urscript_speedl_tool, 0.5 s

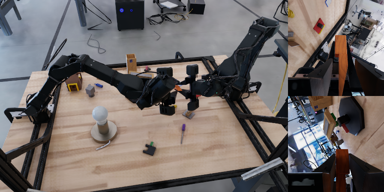R 140 564 655, -79 36 50, 8 87 -49, 18. L 129 543 626, 62 33 71, -9 -87 49, 32. Camera 726, 0 69 73, 100 0 0

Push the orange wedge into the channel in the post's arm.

speedl(in_tool([0.000, -0.001, 0.000, 0.00, 0.00, 0.00]), a=5) # right
rq_move(255) # right
speedl(in_tool([0.001, 0.000, 0.009, 0.00, 0.01, 0.00]), a=5) # left
rq_move(255) # left
